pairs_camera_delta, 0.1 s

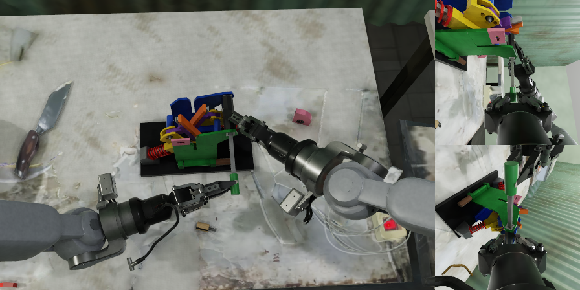R 23 -62 909, -68 -47 56, -50 -27 -82, 22. L 27 74 859, 95 -31 10, -1 -34 -94, 16. Camera 996, 0 -35 -94

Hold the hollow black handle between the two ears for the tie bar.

R: position x=+0 y=+0 z=+0 rotation rx=+0.1 ry=-0.1 rz=+0.0 grip=-22 | L: position x=+0 y=-12 z=+4 rotation rx=+0.3 ry=-0.1 rz=-0.1 grip=-16
